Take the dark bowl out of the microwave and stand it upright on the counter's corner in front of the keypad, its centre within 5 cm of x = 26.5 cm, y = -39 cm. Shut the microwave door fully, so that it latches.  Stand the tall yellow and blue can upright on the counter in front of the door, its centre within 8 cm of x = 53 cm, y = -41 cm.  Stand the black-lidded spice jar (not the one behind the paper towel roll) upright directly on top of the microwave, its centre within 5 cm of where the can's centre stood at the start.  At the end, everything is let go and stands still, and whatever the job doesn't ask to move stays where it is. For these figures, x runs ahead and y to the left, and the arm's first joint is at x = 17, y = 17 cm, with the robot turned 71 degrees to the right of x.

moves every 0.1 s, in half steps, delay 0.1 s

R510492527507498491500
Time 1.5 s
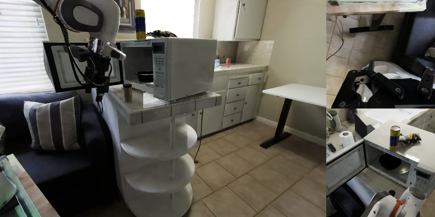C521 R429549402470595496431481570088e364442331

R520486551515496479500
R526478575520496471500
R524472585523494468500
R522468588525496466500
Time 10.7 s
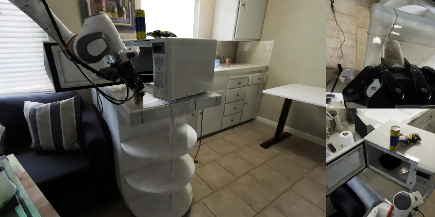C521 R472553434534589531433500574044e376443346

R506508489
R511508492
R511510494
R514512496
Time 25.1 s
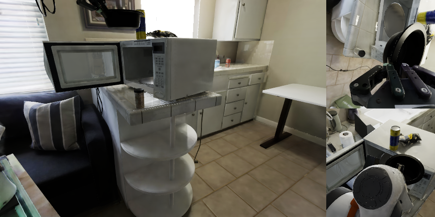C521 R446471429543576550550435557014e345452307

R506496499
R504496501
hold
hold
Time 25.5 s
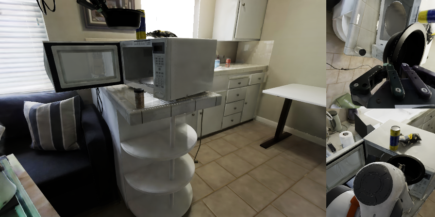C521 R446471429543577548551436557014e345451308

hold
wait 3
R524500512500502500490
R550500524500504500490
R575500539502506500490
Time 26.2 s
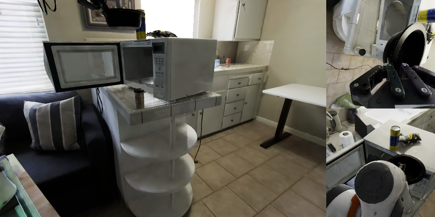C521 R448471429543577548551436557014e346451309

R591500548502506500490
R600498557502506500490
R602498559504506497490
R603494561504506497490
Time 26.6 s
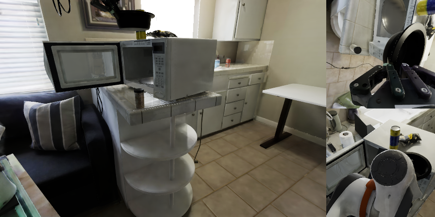C521 R458472433544578545554437556014e352447317

R600494559504504497490
R600492559504504497490
R600490559504504497490
R600490559506504497490
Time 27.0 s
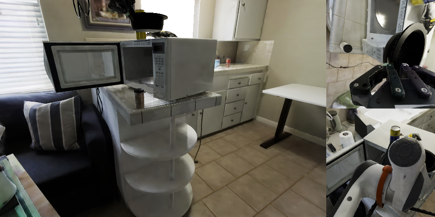C521 R472472440545578543556437554014e360443328

R598490559506504497490
R572490547506502497490
R566496546506502497490
R559500543506500497490
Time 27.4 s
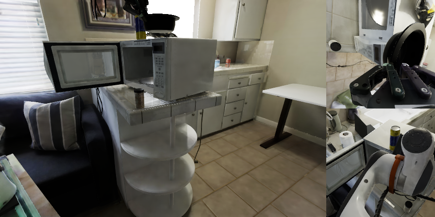C521 R484473446547578541557438553014e369442337

R555500540508500497490
R543498532508500499490
R533506527508500499490
R522510523508498499490
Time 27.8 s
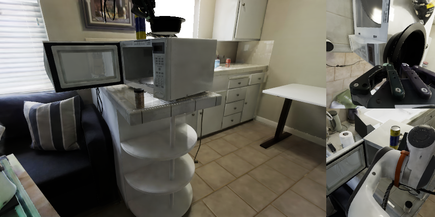C521 R491475449548578540558438552014e373442343

R515512520508498497490
R513512518508498497490
R510512515508498497490
R510514513508498499490
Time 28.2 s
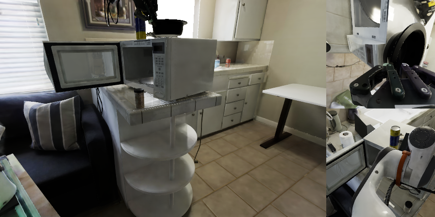C521 R493477451548578540558437552014e375443345

R510514511508498499490
R508516511508498499490
R506510509508498497490
R501506508508498497490
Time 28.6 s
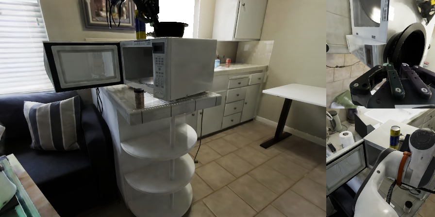C521 R494479452548578540558437552014e376443346

R499504504506498499490
R499504504506498499490
R499504504506498499490
R499504504506498499490
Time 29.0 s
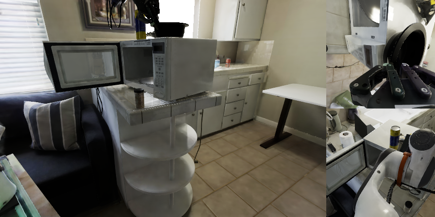C521 R495479452548578540558437551014e376443346

R498504502
R496502501
R496500501
R494500499
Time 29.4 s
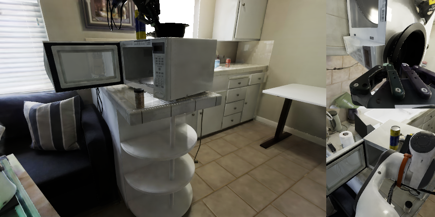C521 R495480453549576542558435550014e376443346

R494500499
R494500499
R494500499
R494500499
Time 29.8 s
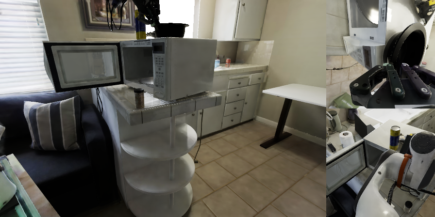C521 R495480453549576543557435550014e376443346

R494500499
hold
hold
hold
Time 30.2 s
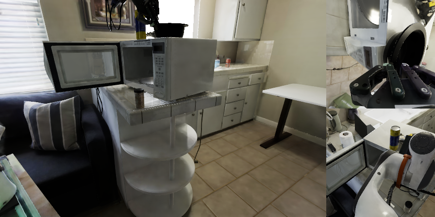C521 R494480453548576543557435550014e376443345

hold
hold
R502498500500500500540
R500498500500500500540
R500496498500500500540
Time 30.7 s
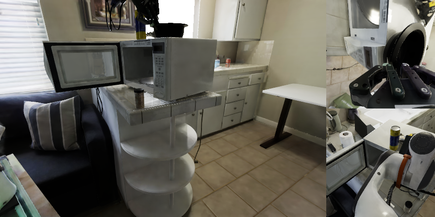C521 R494480453548576543557435550020e376443345

R500496498500500500540
R486474486500500500531
R472454474500500500522
R449442474496494499512
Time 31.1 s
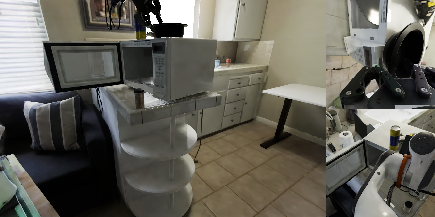C521 R494478452549576543557435550059e375443344

R431440474493488497500
R416456493487478494500
R410474510485472492500
R407492525482466489500
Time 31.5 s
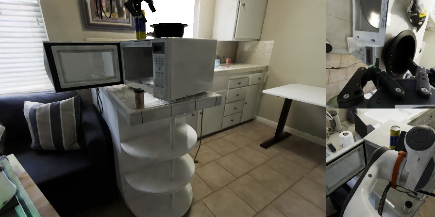C521 R485470451547576546552434555066e371442339

R410502532480462487500
R412506534478460487500
R414506534478460487500
R414504534480460487500
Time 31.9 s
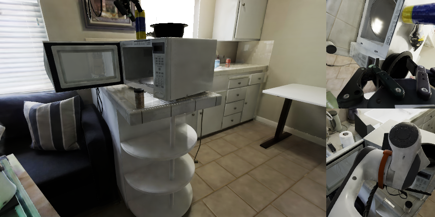C521 R471469457542577549536437569066e367442336

R415502536479460485500
R415504536481460485500
R415504536482458487500
R414506534482458487500
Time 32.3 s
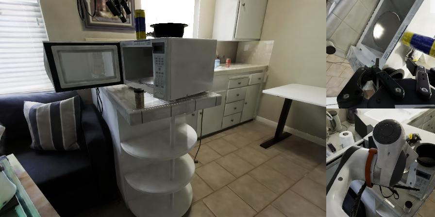C521 R457469464537578551516441579066e366442335

R414506534482460487500
R413506536484460486500
R413506538484460486500
R413506538484460488500
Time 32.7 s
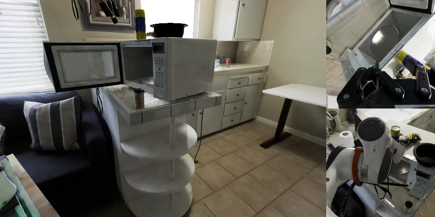C521 R444470470531579552494447584066e366442334

R415506538484460488500
R417506537486460488500
R417506539486460486500
R417506541486460486500
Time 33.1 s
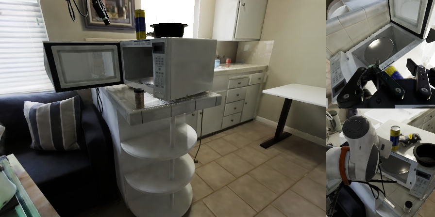C521 R431471476525581553473453584066e365442334

R418508543486460488500
R420508547486460488500
R423508551486460488500
R424506555486460486500
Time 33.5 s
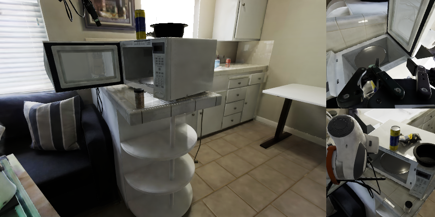C521 R417473481519582554453459579066e365442335

R422506557486460488500
R422506559486460488500
R424506559486460488500
R425504560486460488500
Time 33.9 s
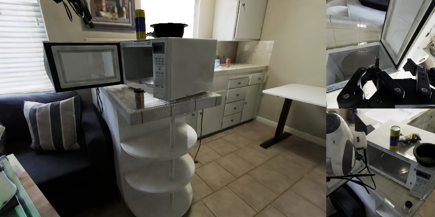C521 R404475487513584553436467569066e366442338

R425504560486460488500
R423504561488460488500
R423504561488460488500
R423506561488460488500
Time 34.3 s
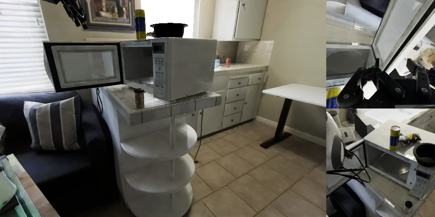C521 R391476494508586550421475555066e366442344

R423506561486460488500
R423504561486460488500
R423504563486460486500
R425504564488460486500
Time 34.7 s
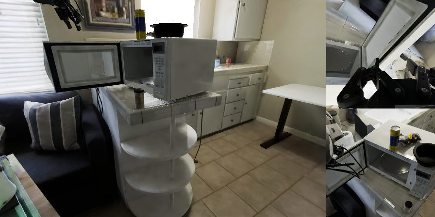C521 R377478500503588547409482539066e367443351

R427506564488460486500
R429506566488460486500
R431506565487460484500
R458502553492472487500
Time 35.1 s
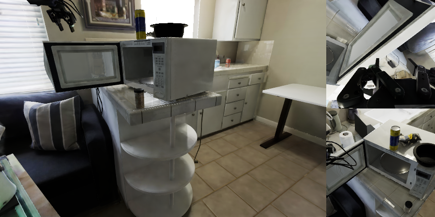C521 R363479506498591542402489519066e367445360

R464500552492476489500
R469500547492478489500
R467498546492478489500
R480498540494484491500
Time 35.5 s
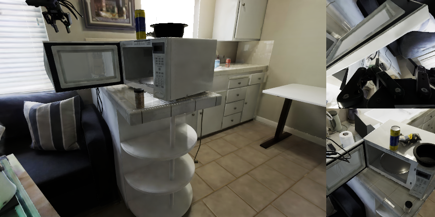C521 R355480511496592539400493505066e366447368

R484500537494486491500
R489500534494488491500
R491498532495488493500
R493498532497490492500
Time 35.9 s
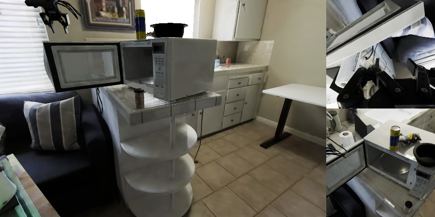C521 R350481513495593536400496497066e366449373

R496498529497492494500
R496500527497494494500
R496500527497494494500
R498500527497494492500
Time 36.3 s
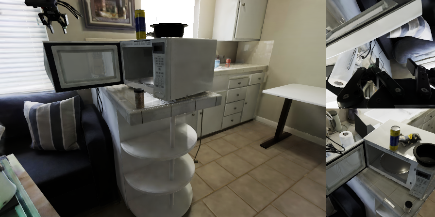C521 R347481515495593535400497492066e365451376

R504498524497496494500
R507498521
R513498518
R515498516
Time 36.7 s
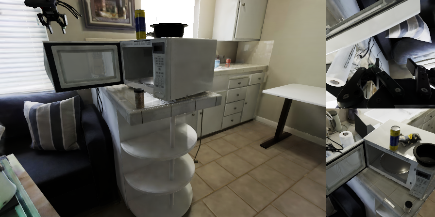C521 R345481517494594534401498489066e365452379

R514498514
R514498514
R512498514
R510496511
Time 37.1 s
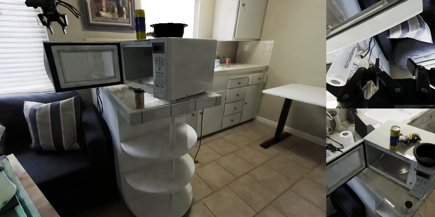C521 R345481517496594534401500489066e365453380

R507496507
R505496503
hold
hold
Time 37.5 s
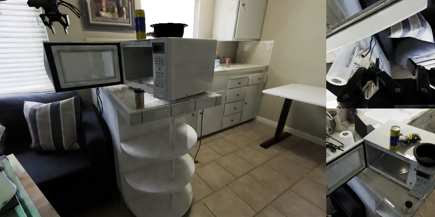C521 R347481519496594534401500489066e365454382

R497500496
hold
hold
hold
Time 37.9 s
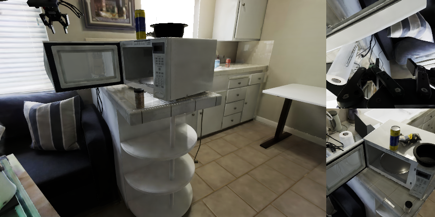C521 R346481519496594534401500489066e365454382

hold
hold
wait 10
R503528495500500500460
R503558495500500498460
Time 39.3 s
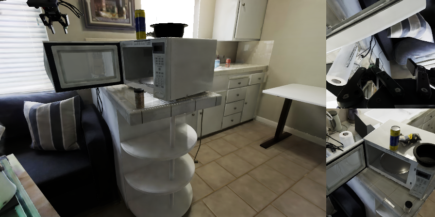C521 R346481518496594533401500490064e365454382

R505584495500500500460
R508596497500500500460
R517588477500502502460
R524574460502502502469
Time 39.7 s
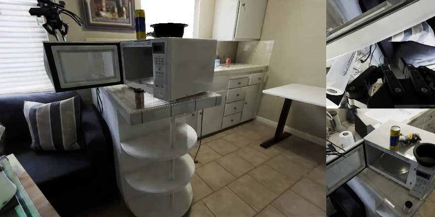C521 R347493517497595531401501490027e365452379

R534544436503504504479
R540518417505506503489
R546502408505506503500
R551498401505506503500
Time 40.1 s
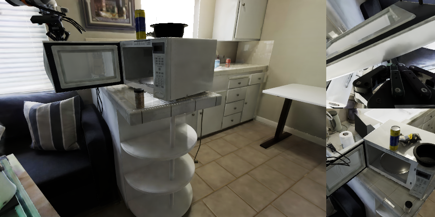C521 R351501510499595531400501492001e366448370

R553500402505506503500
R556500408507506503500
R557502414509506503500
R560502418509506505500
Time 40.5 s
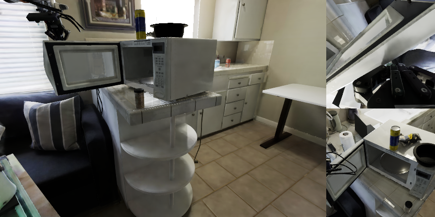C521 R360500496501595531400502498001e365444356

R563502421509506505500
R563502425509508505500
R566502429511508502500
R566502433511510502500
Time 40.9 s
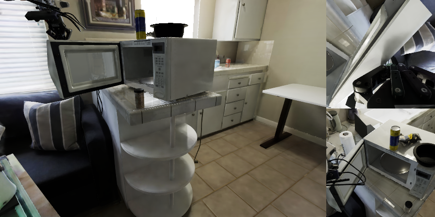C521 R370500485503594533400502505001e364442342

R569502438511510504500
R572502442511512504500
R577504447511512504500
R579504451511512502500
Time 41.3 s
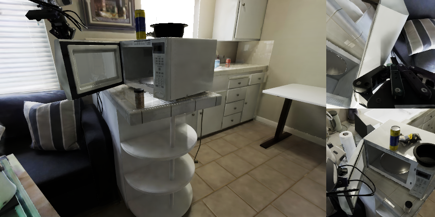C521 R381500475506593536401502513001e362443332

R580504455512514502500
R583504459512514502500
R585506464512516500500
R588506468512516500500
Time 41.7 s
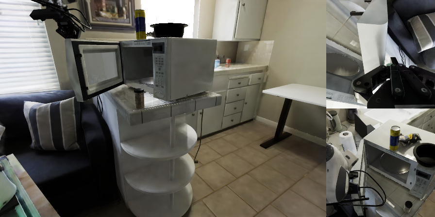C521 R394499467510591539403501522001e361444324

R593508473512516498500
R596508477514518498500
R598510482514518496500
R601510484512518496500
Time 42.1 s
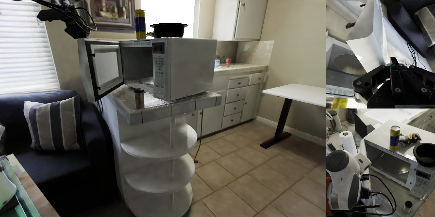C521 R407499463515589544405500532001e359445320

R601512488511518494500
R604514494511518494500
R606512502511520494500
R607502511513520494500
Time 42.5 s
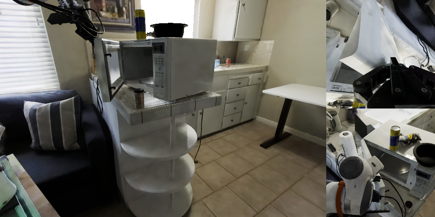C521 R422500459521586547409500541001e358445320

R609496521513518494500
R610494529515516494500
R613494535513516494500
R616492540513516492500
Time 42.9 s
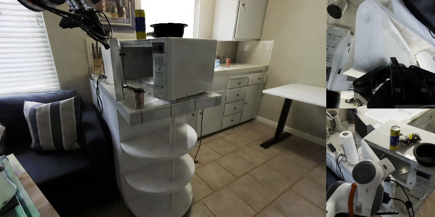C521 R435501459528582549413500549001e359444323

R617490550511514492500
R618488556511514492500
R617486564509512493500
R618486568509512493500
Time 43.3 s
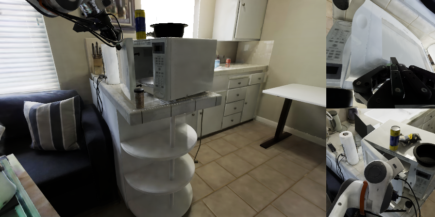C521 R449502461533579551417500555001e363443330

R612486571507510495500
R604486569507508495500
R591486565505508495500
R569486554505504495500
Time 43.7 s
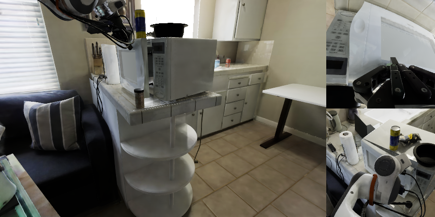C521 R461502467537578551419500559001e369442339

R560486549505504495500
R554486544504504497500
R556486544505504495500
R560486545505504495500
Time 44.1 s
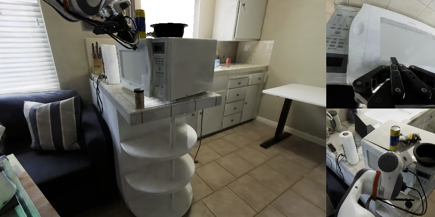C521 R465502470538577551420500560001e371442343

R562486547505504495500
R564486549505502495500
R565486551505502495500
R567486550505502495500
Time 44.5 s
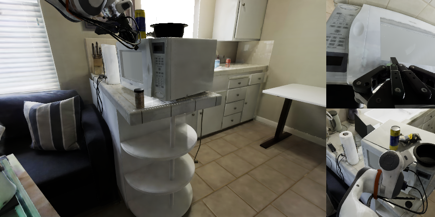C521 R467502471538577550421499561001e372442344

R560486547505502495500
R553486542505502495500
R549486539505502495500
R549486539505502495500
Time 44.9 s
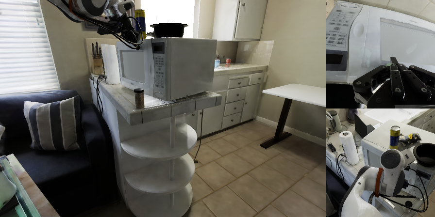C521 R469502472539577550421500561001e374443346

R549486539505502495500
R549486539505502495500
R549486539505502495500
R549486539505502495500
R549486539505502495500
R524482523505500495540
R499478506507498495540
R478476487507496495540
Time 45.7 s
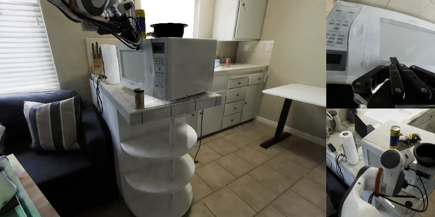C521 R468502472538577550421500561009e373443346

R481476481507498495540
R461444486507494495540
R447412498507492493540
R449380522507490493540
